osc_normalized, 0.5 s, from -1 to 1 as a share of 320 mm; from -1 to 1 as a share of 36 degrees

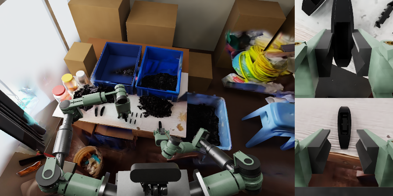R 379 -86 52, 71 -1 -71, 0 -100 1, 30. L 495 168 55, -1 0 -100, 30 -95 0, 18. Camera -117 36 1188, 56 -3 -83, -2 -100 1

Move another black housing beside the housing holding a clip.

[0.000, 0.000, 0.000, 0.000, 0.000, 0.000, 0.15, -0.048, -0.383, -0.003, -0.010, 0.004, -0.441, 0.63]
